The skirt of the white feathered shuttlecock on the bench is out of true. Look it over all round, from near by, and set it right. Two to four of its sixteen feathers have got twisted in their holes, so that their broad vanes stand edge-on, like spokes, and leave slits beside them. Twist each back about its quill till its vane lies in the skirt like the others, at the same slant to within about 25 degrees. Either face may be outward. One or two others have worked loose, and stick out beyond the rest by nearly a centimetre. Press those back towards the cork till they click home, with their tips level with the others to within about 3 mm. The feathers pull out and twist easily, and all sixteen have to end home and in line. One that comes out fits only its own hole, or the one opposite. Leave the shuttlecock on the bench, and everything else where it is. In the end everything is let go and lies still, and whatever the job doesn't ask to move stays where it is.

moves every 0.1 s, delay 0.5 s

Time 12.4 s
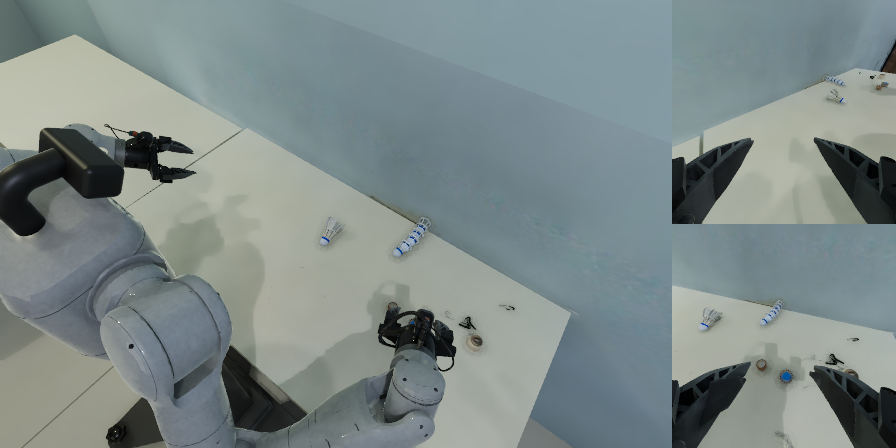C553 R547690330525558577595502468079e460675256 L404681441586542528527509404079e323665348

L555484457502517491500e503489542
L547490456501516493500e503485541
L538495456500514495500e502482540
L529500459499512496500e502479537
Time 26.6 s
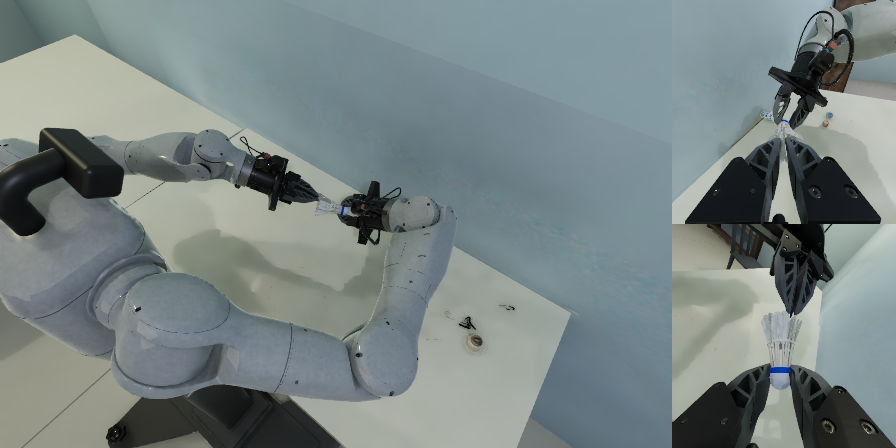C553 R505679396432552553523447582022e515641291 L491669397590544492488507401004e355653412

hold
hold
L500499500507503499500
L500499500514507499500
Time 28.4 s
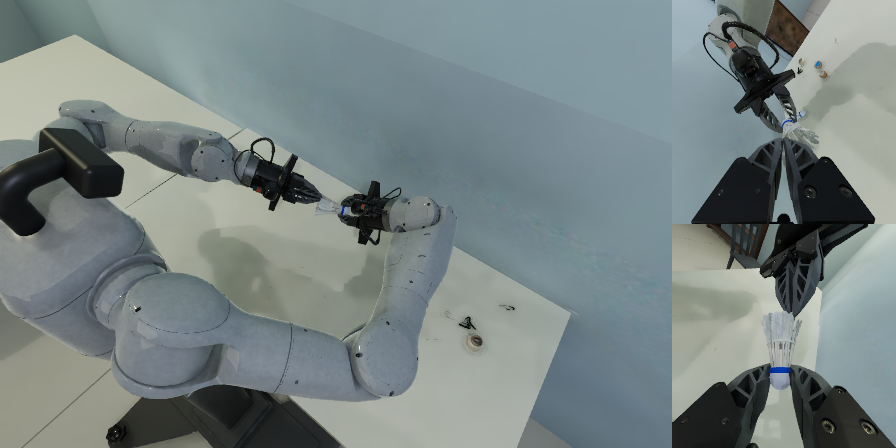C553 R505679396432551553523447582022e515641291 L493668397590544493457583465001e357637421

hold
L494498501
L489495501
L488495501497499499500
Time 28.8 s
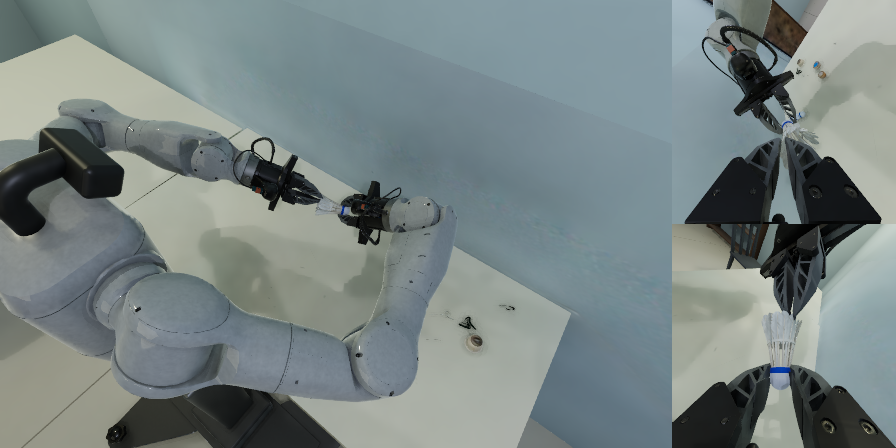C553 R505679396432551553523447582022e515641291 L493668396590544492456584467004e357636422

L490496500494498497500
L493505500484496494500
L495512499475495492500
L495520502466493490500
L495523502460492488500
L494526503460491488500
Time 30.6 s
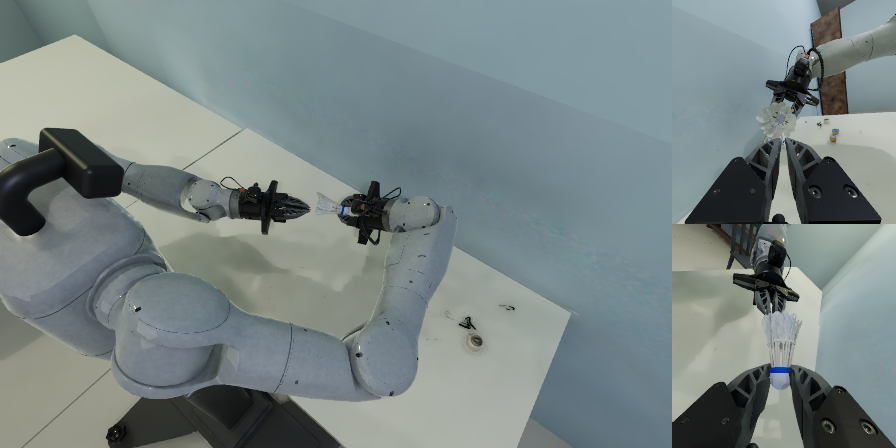C553 R505679396432551553523447582022e515641291 L485679397599498490490521403004e346652409

L505499500
L509499500
L510500500
L510501501
L507503501
L504505502
L501504502501500500496
L500502501
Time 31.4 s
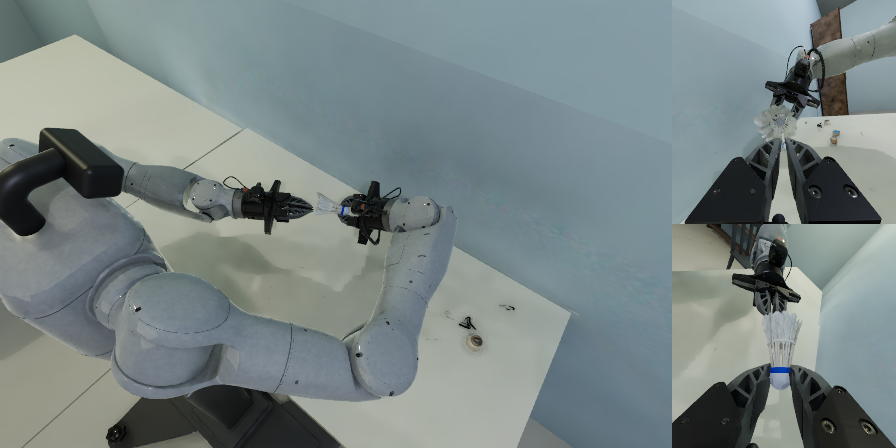C553 R505679396432551553523447582022e515641291 L488679396599498489490521403004e347653409

hold
hold
hold
L499501500508500499500
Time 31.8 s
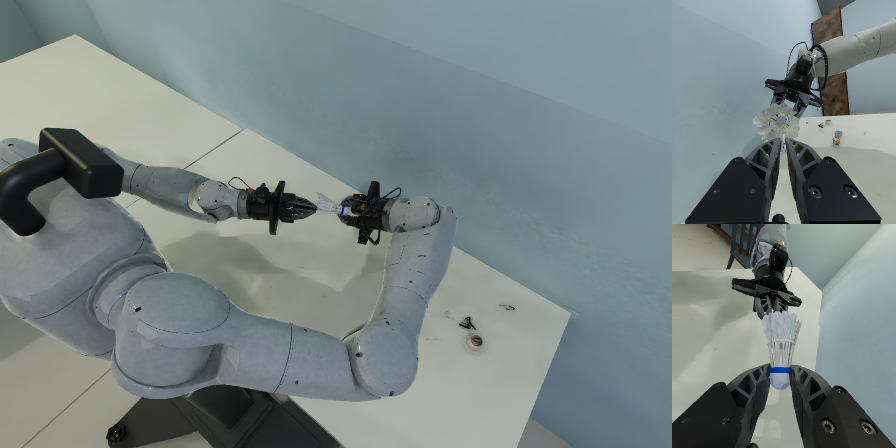C553 R505679396432551553523447582022e515641291 L490679397599498490490521403002e350655409

L499501500516500498500
L500500500526499497500
L500500500533499497500
L500500500537499496500
L500499500538499496500
L500499501537499496500
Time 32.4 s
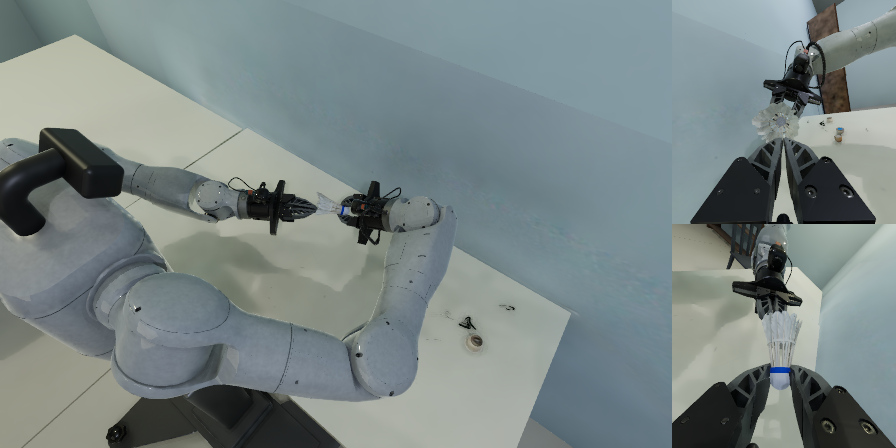C553 R505679396432551553523447582022e515641291 L490680397599498489490530405001e350655410

L499499501536500496500
L500499501528500496500
L500499501521500497500
L500499501511499498514
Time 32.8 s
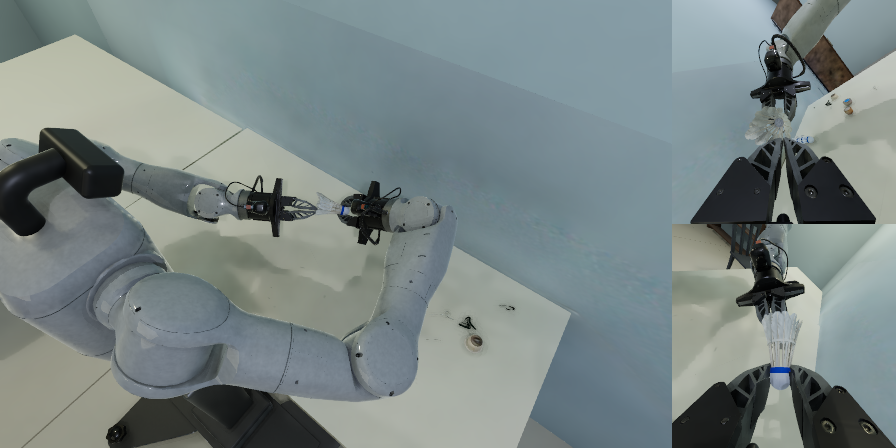C553 R505679396432552553523447582022e515641291 L490680396599498489494572431001e350654411

L500499501503500499507
hold
hold
hold
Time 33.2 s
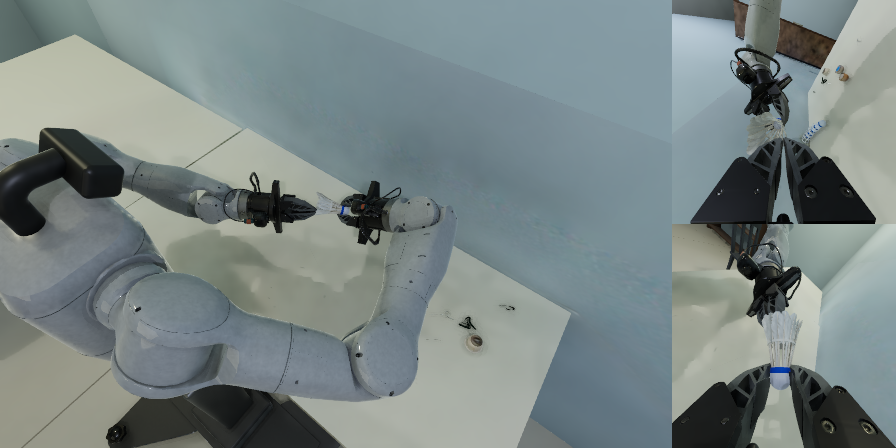C553 R505679396432551553523447582022e515641291 L490680397599498489498596471000e351652412

hold
hold
L493499501
L486500501
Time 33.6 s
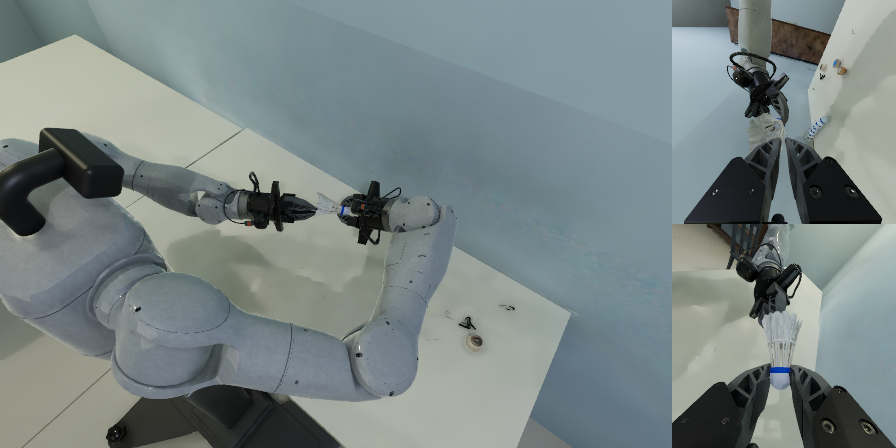C553 R505679396432551553523447582022e515641291 L490680397599498489499597477005e351652412

L487497505497504504500
L493494507495509509500
L500486514495512510500
L503483516495514511500
L503489514498508506500
L502493509
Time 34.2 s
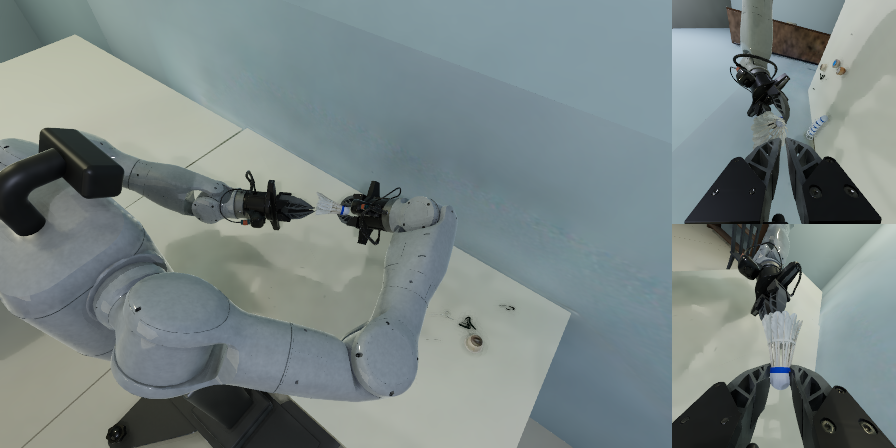C553 R505679396432551553523447582022e515641291 L487680397599499487498597476004e349650412

hold
hold
hold
L505501498
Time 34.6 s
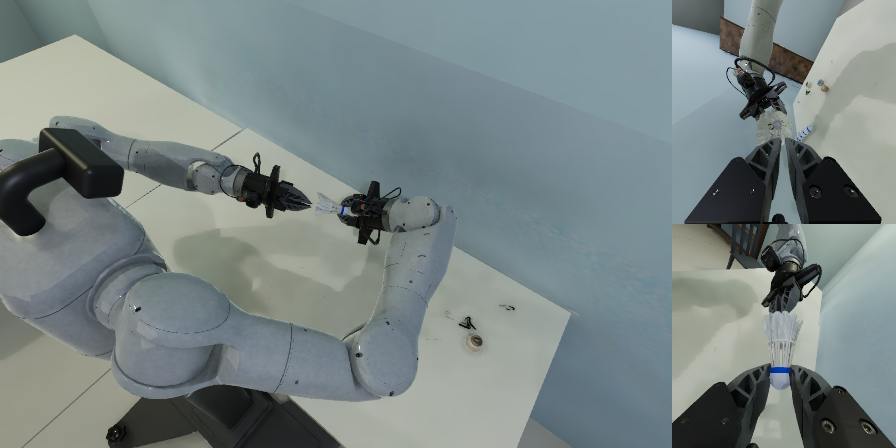C553 R505679396432551553523447582022e515641291 L486676400595511470479593470004e349644416

L510502497
L511502497
L510502500500500501500
L507502503
L505502505
L502502504500500500495
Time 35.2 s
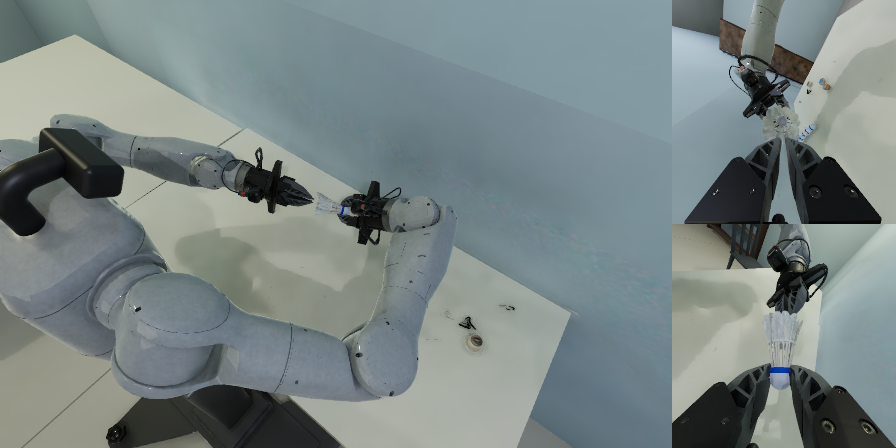C553 R505679396432552553523447582022e515641291 L488675401595511470479593470004e350643416

L501500502500500500495
hold
hold
hold
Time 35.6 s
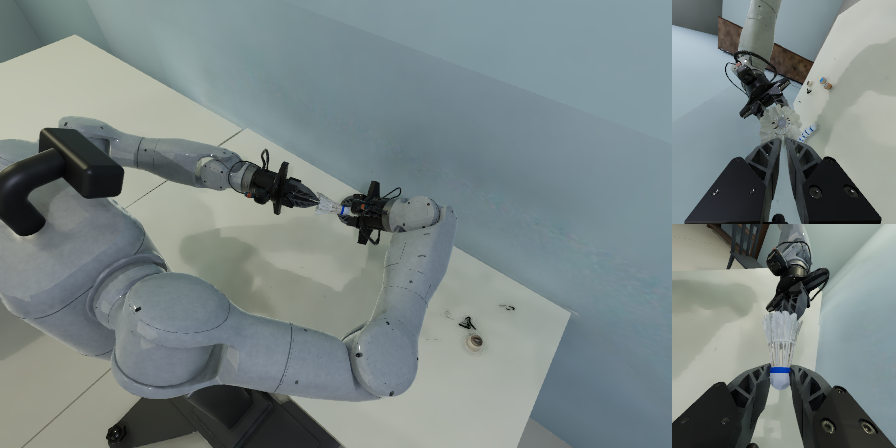C553 R505679396432552553523447582022e515641291 L491676401594512470479593470004e353645417

L500500500508501498500
L500500500515502495500
L500499500524503492500
L500499500531504490500
L500499500535505488500
L500499500536505488500
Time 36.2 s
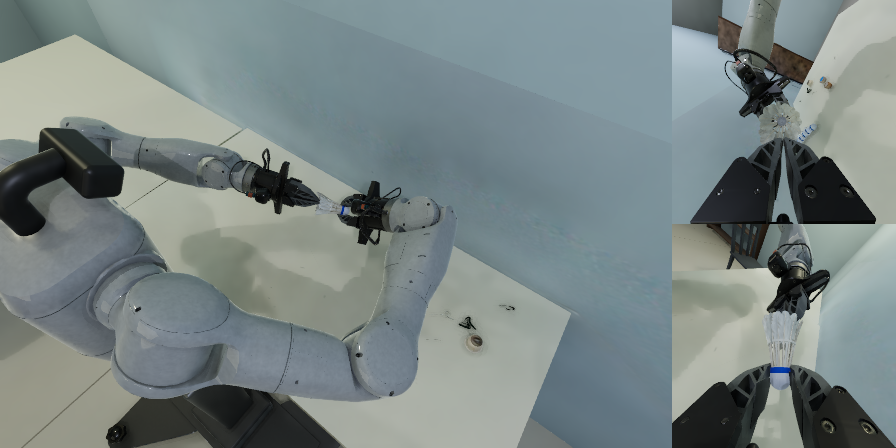C553 R505679396432552553523447582022e515641291 L491677402594512469479594473001e353645417

L500499500535505488500
L500499500534505488500
L500499500527504491500
L500498499520502493500
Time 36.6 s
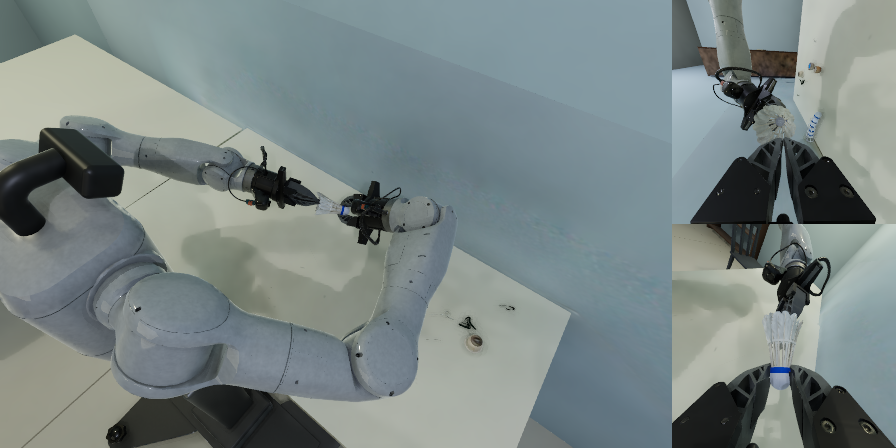C553 R505679396432552553523447582022e515641291 L491677402594513469491599512001e354644417

L500498499510501496514
L500498499502501499507
hold
hold
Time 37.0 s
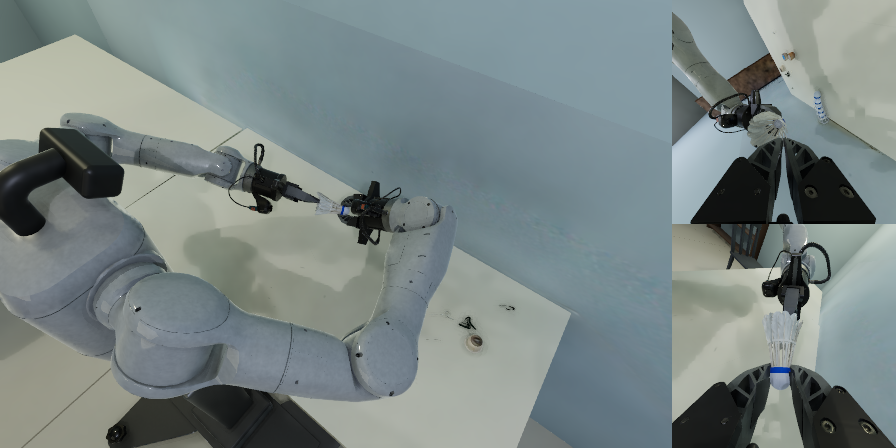C553 R505679396432551553523447582022e515641291 L491677402594513469508581559001e354643418

hold
hold
hold
L494499502
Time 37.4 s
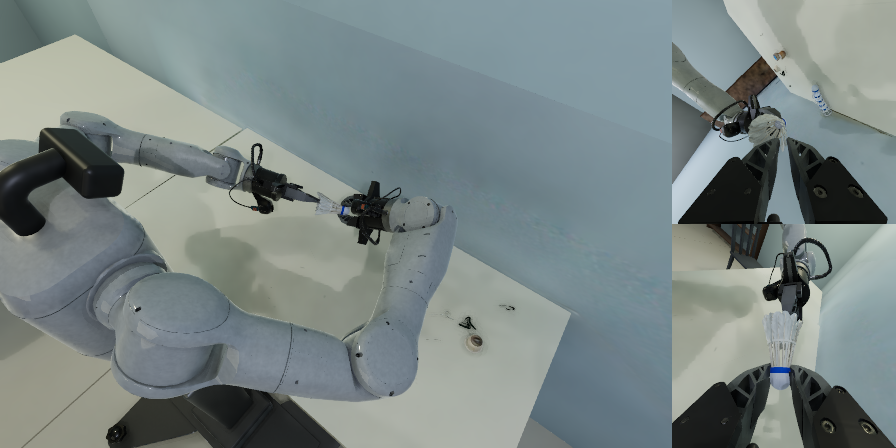C553 R505679396432551553523447582022e515641291 L491676402594513469513572568007e354643418

L488499504
L487498503496497501500
L489498500493495502500
L494497493484489505500
L498496489477483507500
L499494480470480508500
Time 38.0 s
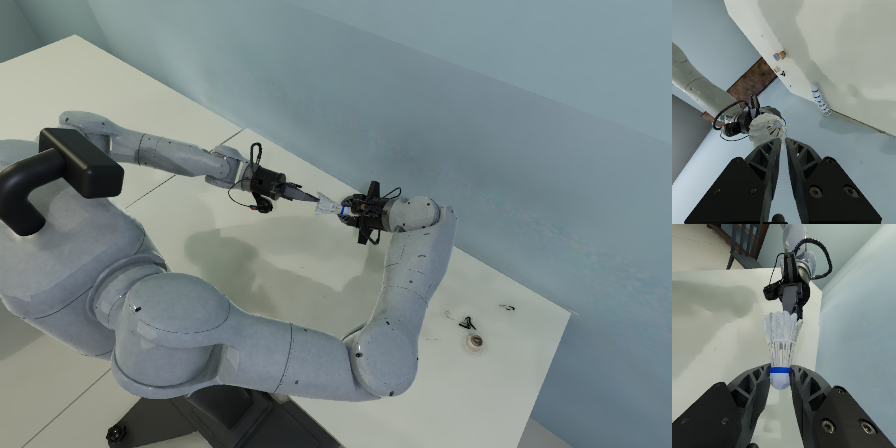C553 R505679396432551553523447582022e515641291 L490676402594512469513572568004e353642418

L498493479466477509500
L498492477466477509500
L499491477467478508500
L500491480472483506500
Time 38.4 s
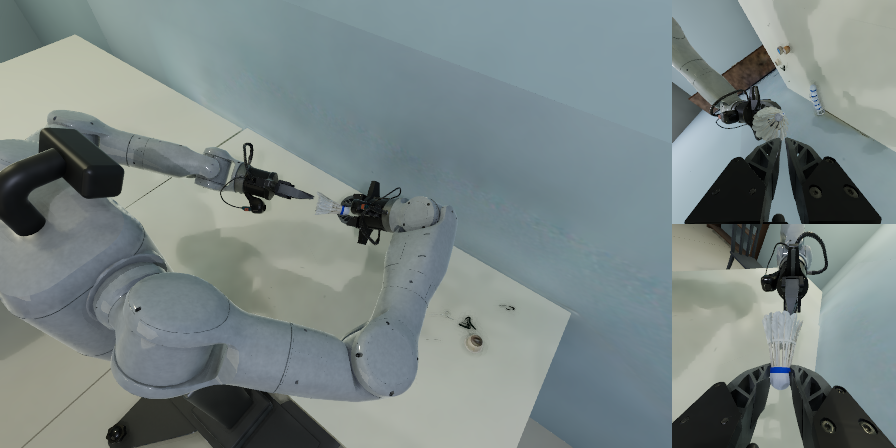C553 R505679396432551553523447582022e515641291 L487675403597513480501583556004e348642417

L500492483478487505500
L500496492489493503500
L500497495497498500500
hold
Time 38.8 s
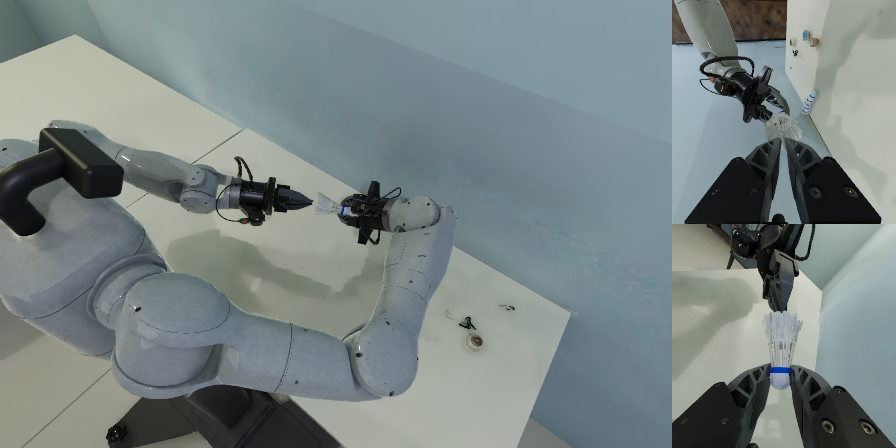C553 R505679396432551553523447582022e515641291 L487673397597522506477597508004e347646414

hold
hold
hold
L505502500
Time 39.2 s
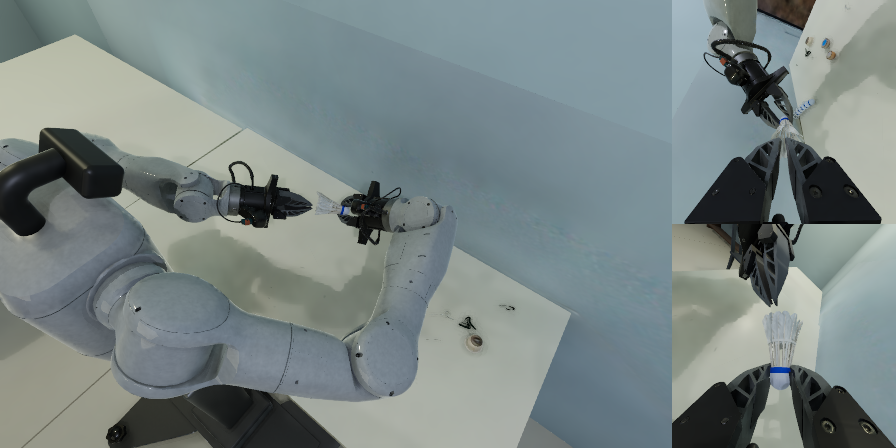C553 R505679396432551553523447582022e515641291 L487670392594530515473594480004e352652412

L510504501
L511505502
L510504501500501501500
L507502497
L505500496
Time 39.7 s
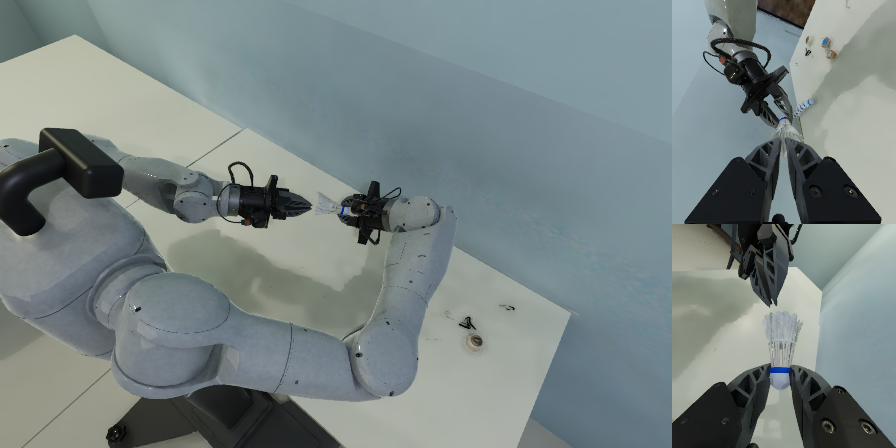C553 R505679396432551553523447582022e515641291 L487670392594530515473594480004e352652412

L502500497500500500495
L501500500500500500495
hold
hold
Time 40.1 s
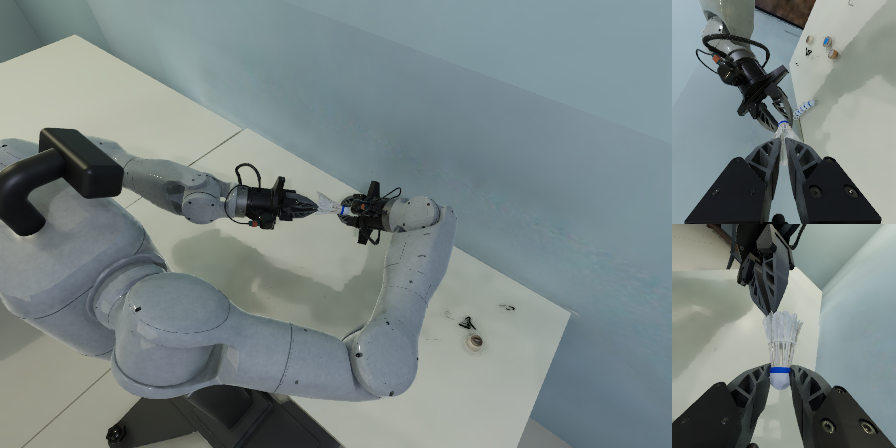C553 R505679396432551553523447582022e515641291 L491672392594530515473594479004e356654412

hold
L500501501508502502500
L500500501516505503500
L500500502526508504500
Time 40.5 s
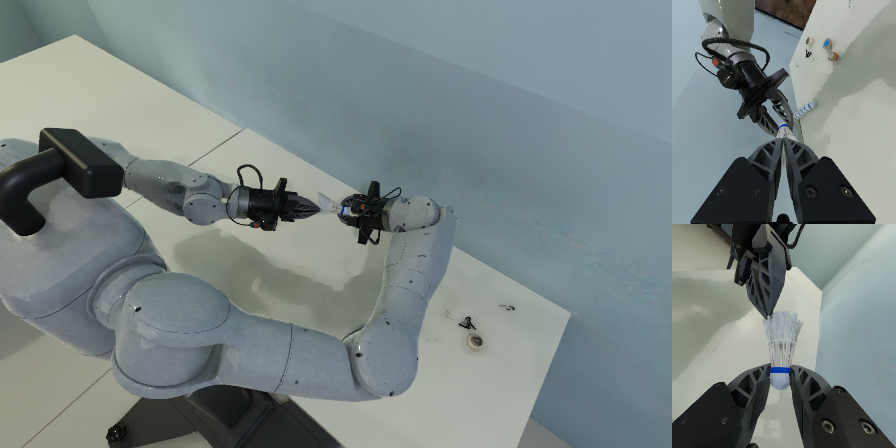C553 R505679396432551553523447582022e515641291 L492671391594530514473594479001e357654412

L499500503533511505500
L499500502536512505500
L500500502538512506500
L500500502537511506500
L500500502536511505500
L500500502528509504500
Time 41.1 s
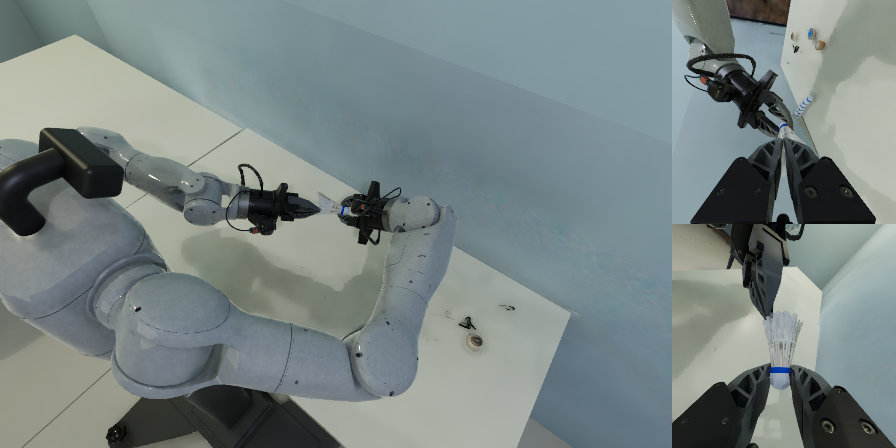C553 R505679396432552553523447582022e515641291 L492672391594531514468594508001e359650416

L500500502521507503500
L500499502511503502514
L500499502503500501507
hold
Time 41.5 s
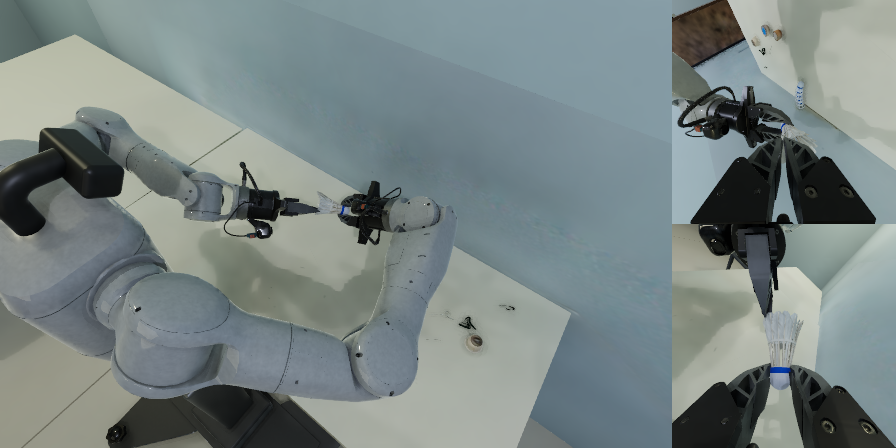C553 R505679396432551553523447581022e515641291 L492672391594531514467572561001e362641421

hold
hold
hold
hold
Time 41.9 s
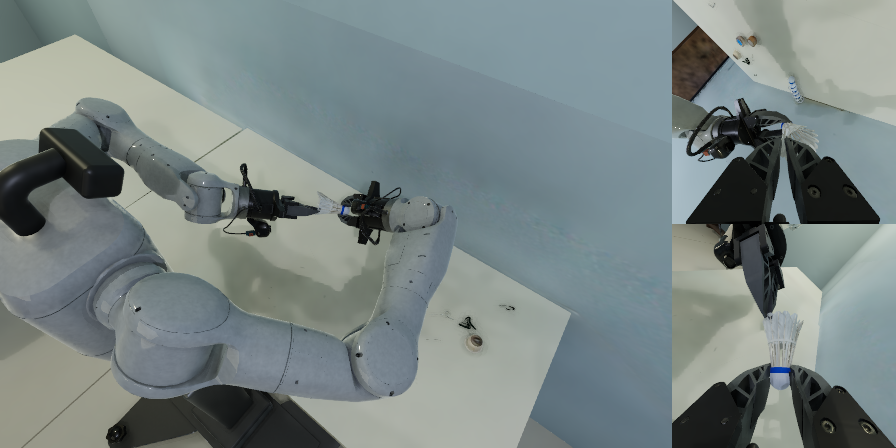C553 R505679396432551553523447581022e515641291 L492672391594531515470554579006e363637422

L494498499
L488496498
L487496500495500500500
L489498501490499501500
L495498507479497501500
L499499510468496502500
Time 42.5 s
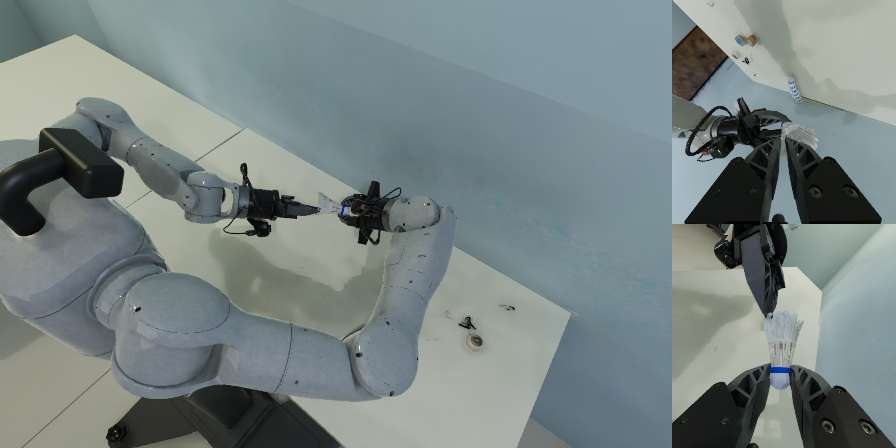C553 R505679396432551553523447581022e515641291 L491672391594531515470554579004e363637422

L501498517460494502500
L502497519456493502500
L502498521455493503500
L502498522455493503500
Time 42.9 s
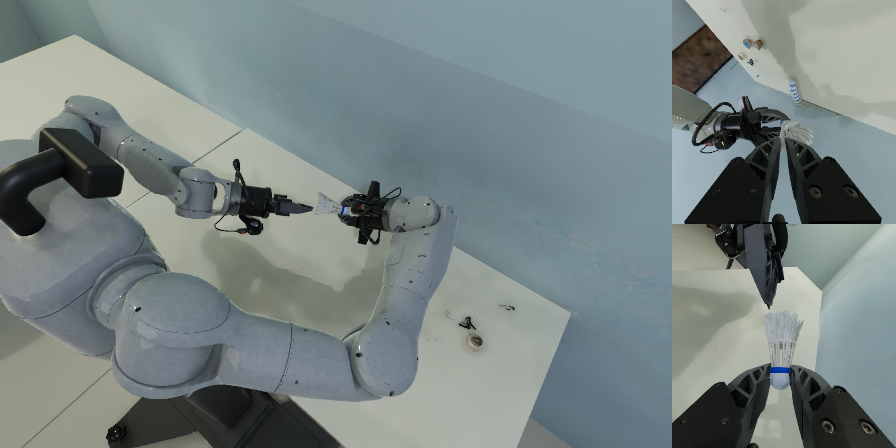C553 R505679396432551553523447582022e515641291 L487671391593534511469563571004e358636422

L502499522456493503500
L502500521457493503500
L501501519464494503495
L501502516470495502495
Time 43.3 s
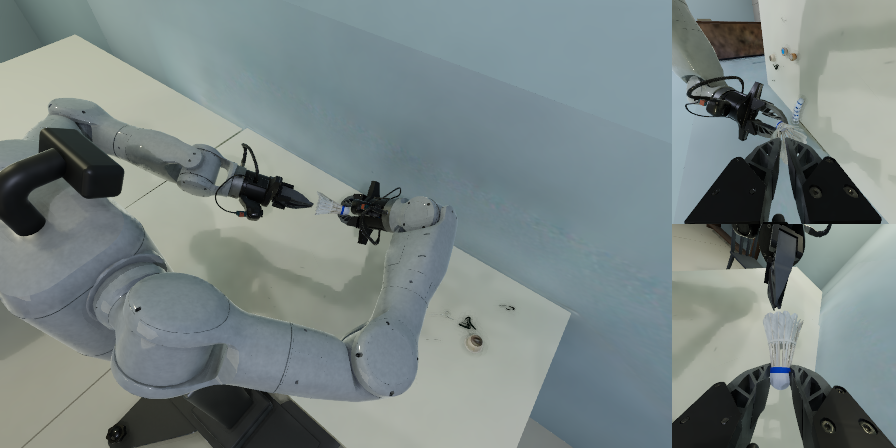C553 R505679396432551553523447582022e515641291 L487671394591540494462590521004e352636420

L501503509484497501500
L500504505496498501500
hold
hold
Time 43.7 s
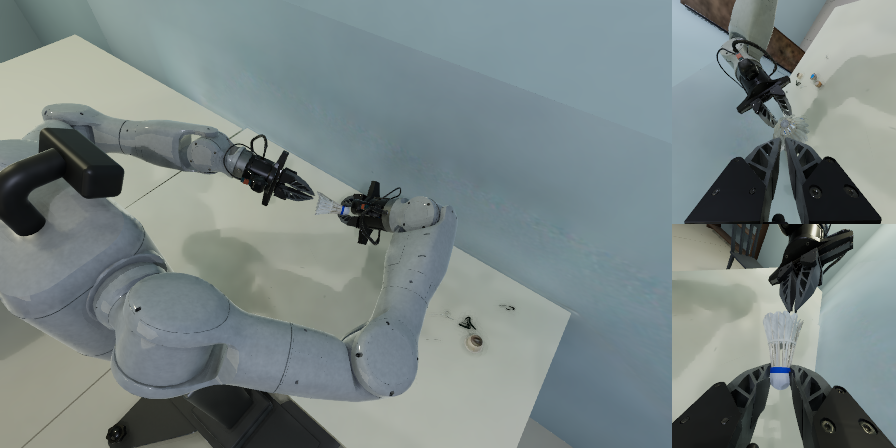C553 R505679396432551553523447582022e515641291 L488669400591535477459582460002e349638419

hold
hold
hold
hold
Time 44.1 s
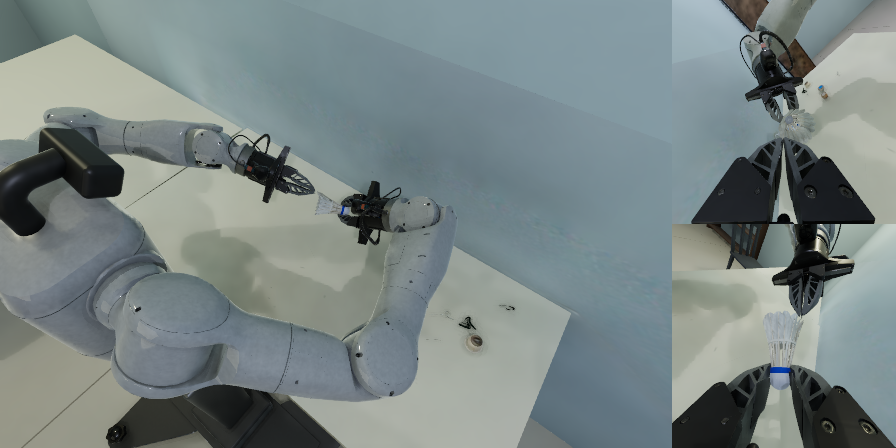C553 R505679396432551553523447582022e515641291 L488670404591531474459572443000e350639418

hold
L502501500
L505501500500501501500
L507502499
L507501500
L506502499
L506502498
L504501499
L502500500
L497501504501499499500
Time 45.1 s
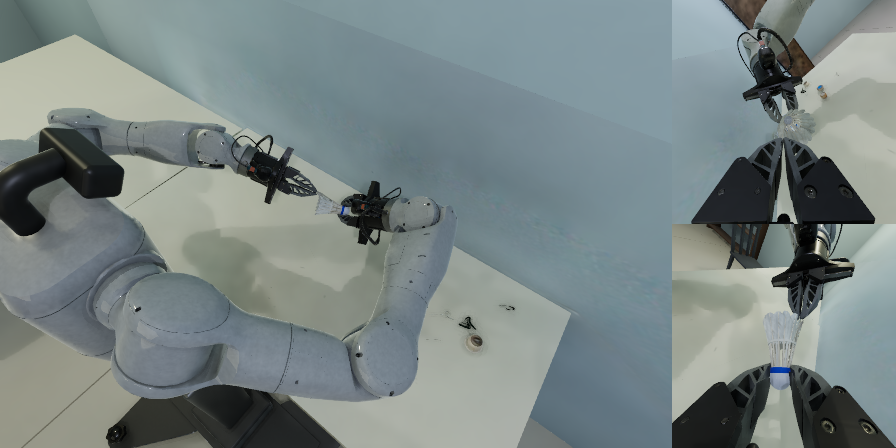C553 R505679396432551553523447582022e515641291 L490671403591532473458571443000e351640418

L493502506501498498500
L491516510501493496500
L492527513501490494500
L498534509501490495500
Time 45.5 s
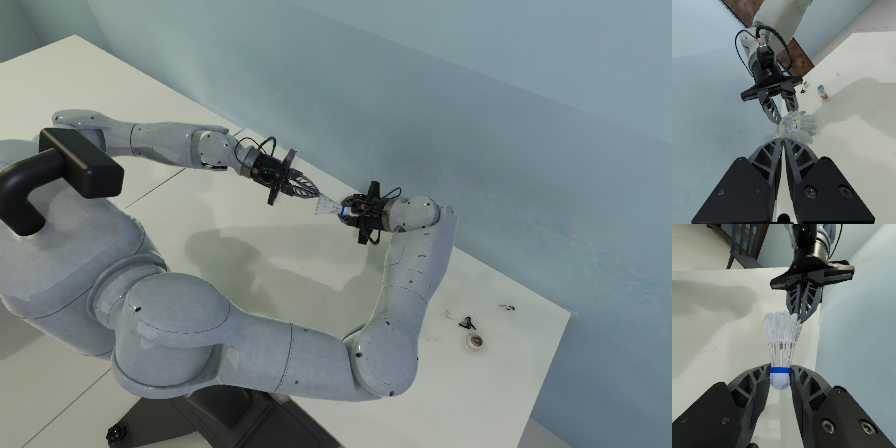C553 R505679396432551553523447582022e515641291 L491671402591532473458571443000e352641418

L507533509501491496500
L519523501500495498500
L527515498
L529507497
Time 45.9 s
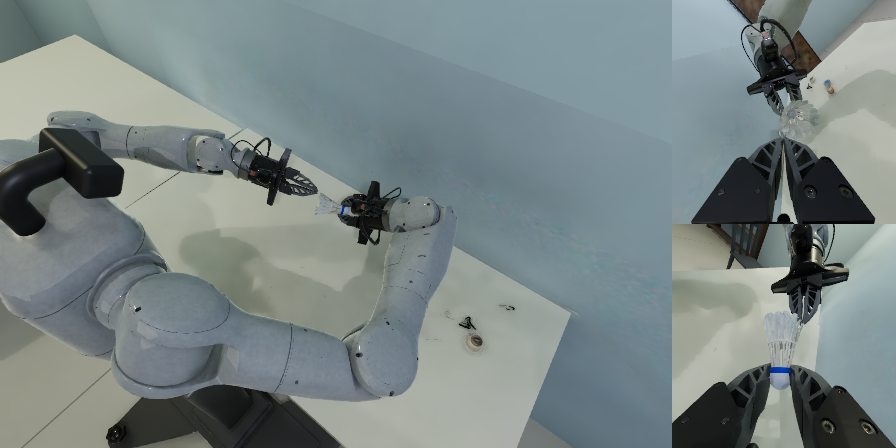C553 R505679396432551553523447582022e515641291 L489674406594527480466574442000e350642417

L527506498
L515503499
L505501500
hold
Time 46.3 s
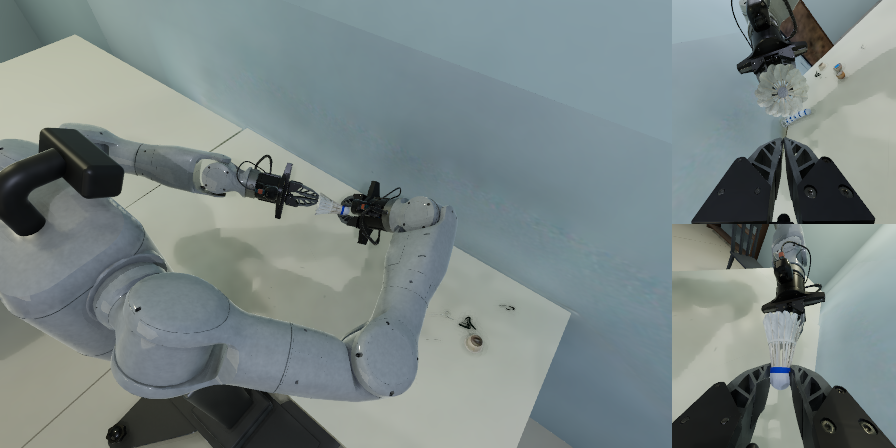C553 R505679396432551553523447582022e515641291 L494684409597523490476576440000e353648415

hold
hold
hold
L488497501
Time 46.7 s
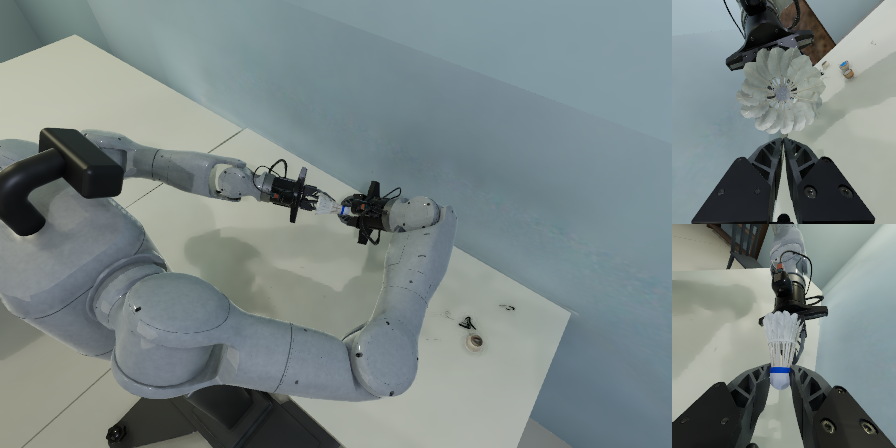C553 R505679396432551553523447582022e515641291 L502686408597522490476576440000e361652415

L475494502
L462492504499500500514
L455490504499500500506
R498514503493504503490 L449491508500500500513
R497528507485509506490 L446493510500500500509
R496544511477514509490e498503520 L444495513500499500528
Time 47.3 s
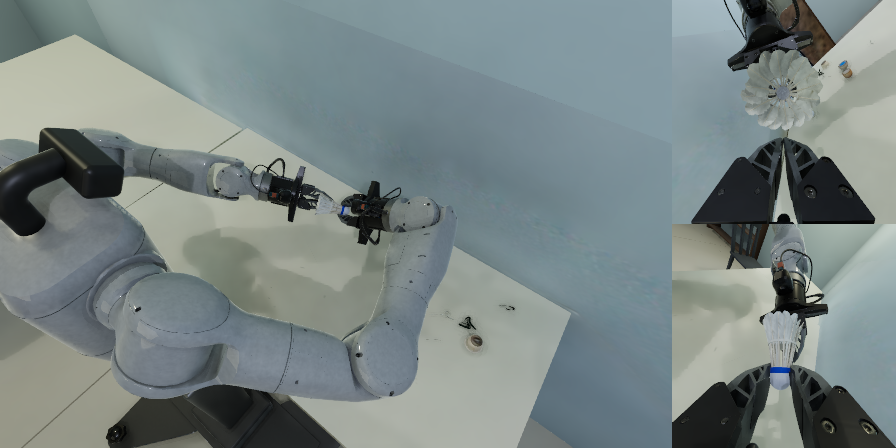C553 R505679396432551553523447582022e515641291 L499685408597523490476576440000e358650415

R496552513473517510490e496505527 L444496513500500500522
R496553512474515509490 L453498512499500500525
R496550512477514509490 L462499511499499500514
R498544507486509506490 L479500505500499500507
